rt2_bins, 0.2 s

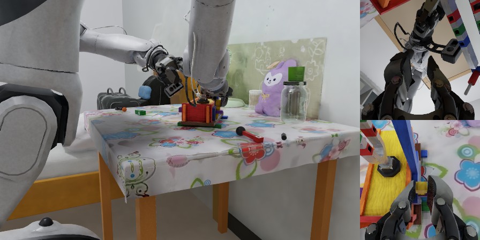R 467 -47 92, 58 67 -46, 74 -67 -4, 17. L 372 32 171, 15 -95 -28, 85 -2 52, 19. Camera -22 -813 207, 41 89 -20, 91 -42 0

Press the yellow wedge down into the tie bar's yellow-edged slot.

0 129 129 126 130 126 129 248 128 128 128 128 128 128 215
